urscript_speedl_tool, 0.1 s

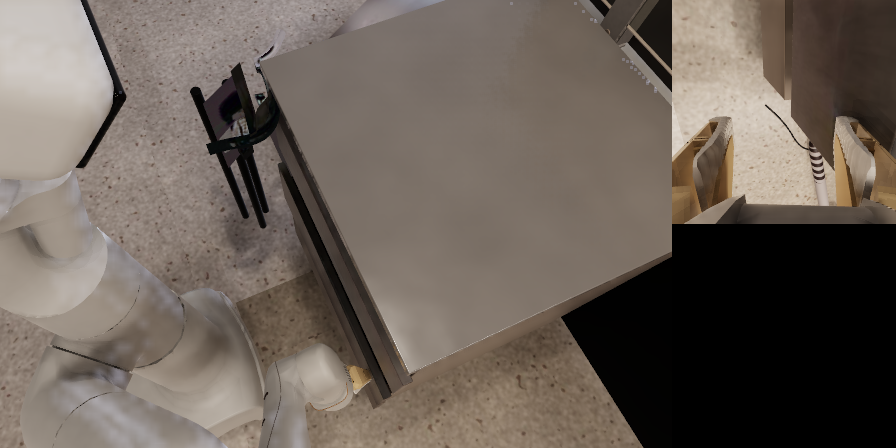R 20 1079 107, 30 95 9, 87 -31 39, 80. Camera 684, 0 91 41, 100 0 0

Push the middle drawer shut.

speedl(in_tool([-0.002, 0.017, 0.007, -0.03, 0.02, 0.01]), a=5)
rq_move(128)
